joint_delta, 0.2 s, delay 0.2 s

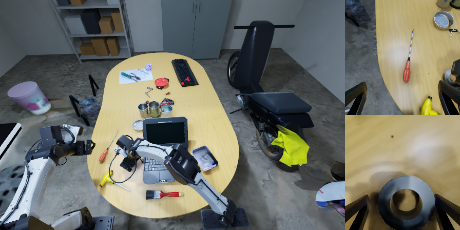R joints 56 140 114 -42 -4 -6, 305 159 18, 15 35 -93, 89 -46 -2, 89. L joints 15 67 58 -43 13 14, 315 354 204, 64 -7 -76, -8 -100 2, 97. Camera -110 -66 873, 67 -3 -75, -5 -100 0

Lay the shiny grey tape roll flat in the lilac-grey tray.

R499503502500515503437 L500500500500500500501
